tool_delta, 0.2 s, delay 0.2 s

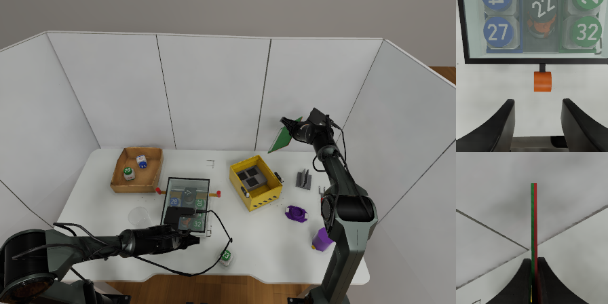R 263 647 666, -6 67 74, 84 44 -33, 4. L -154 798 305, -1 93 36, 100 3 -5, 39. Camera 923, 1 76 65, 100 -2 0

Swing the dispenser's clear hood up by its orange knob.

R515554495481488481496 L505504495498501498502
